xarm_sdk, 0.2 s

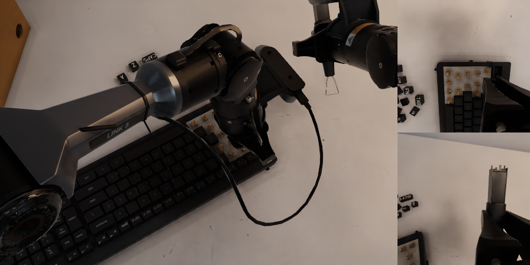R 487 -157 105, 68 17 -71, 24 -97 0, 24. L 335 -41 55, 11 -18 -98, -84 -55 0, 14. Camera 21 -1 674, 45 4 -89, 6 -100 -2
right.set_servo_cartesian([487.2, -156.7, 104.6, 179.9, -44.5, 14.2])
right.set_gripper_position(201)
left.set_servo_cartesian([335.2, -40.9, 55.1, 179.8, -12.0, -56.6])
left.set_gripper_position(119)

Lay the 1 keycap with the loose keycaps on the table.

right.set_servo_cartesian([487.2, -156.7, 104.6, 179.9, -44.5, 14.3])
right.set_gripper_position(0)
left.set_servo_cartesian([346.8, -7.4, 56.3, 179.7, -11.7, -56.7])
left.set_gripper_position(99)
